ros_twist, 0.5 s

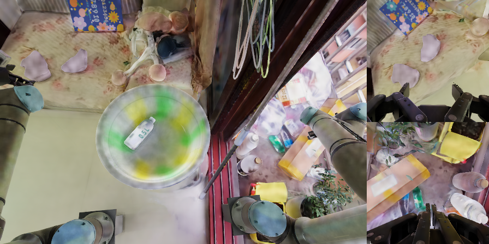R 339 -756 441, 0 0 -100, -11 99 0, 5. L 589 549 727, 59 -2 -81, -56 -73 -39, 83. Camera 81 4 1362, 39 -9 -92, -9 -99 5

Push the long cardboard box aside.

right_twist: {linear: {x: 0.079, y: -0.108, z: -0.232}, angular: {x: 0.01, y: -0.01, z: 0.50}}
right_gripper: {position: 0.002}
left_twist: {linear: {x: 0.000, y: 0.000, z: 0.000}, angular: {x: 0.00, y: 0.00, z: 0.00}}
left_gripper: {position: 0.083}
